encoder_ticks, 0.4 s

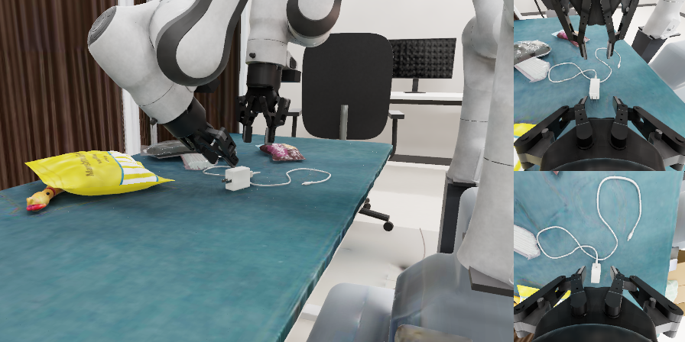R joints 12 11 15 -136 10 153 78, 468 2 106, 4 16 -99, -97 26 1, 50. L joints -7 26 9 -120 -51 114 100, 498 122 79, -24 -66 -71, -95 32 2, 50. Camera 124 833 244, 37 -90 -23, -92 -39 0
2183,2175,2216,497,2159,3787,2932,50,1969,2343,2145,682,1472,3345,3181,50

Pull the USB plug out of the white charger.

2201,2227,2212,530,2140,3815,2970,50,1992,2406,2128,742,1450,3302,3213,50
